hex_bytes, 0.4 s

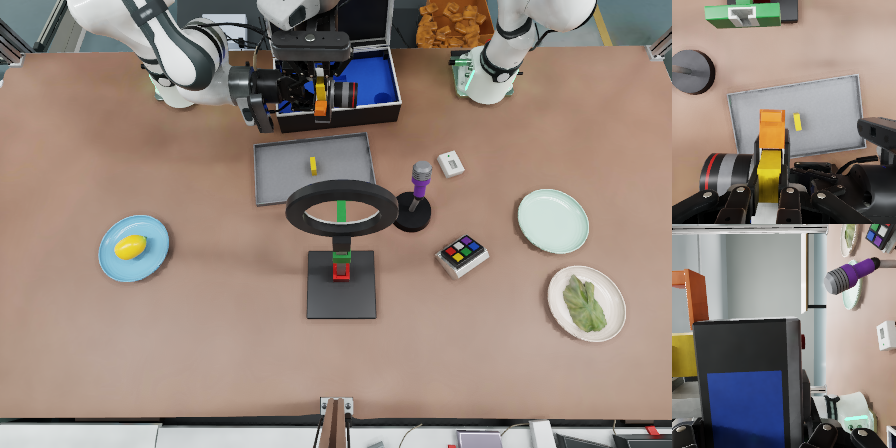R -24 621 550, 100 -2 -7, 2 100 0, 73. L -40 551 501, 0 100 -4, -100 1 5, 19. Camera 943, -1 94 33, 100 1 0

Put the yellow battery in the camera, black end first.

800800800800800800A358077FA88C800800800FFC
